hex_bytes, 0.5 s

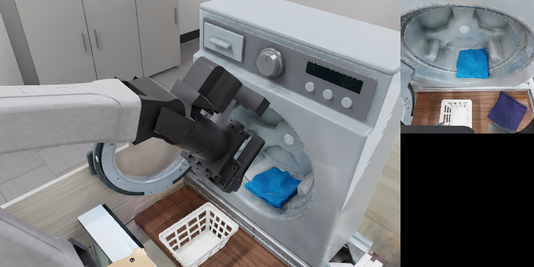R 38 439 461, 48 72 50, 67 7 -74, 63. Camera 688, 0 60 80, 100 0 0

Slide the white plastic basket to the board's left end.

55D88595B86277B89A44F
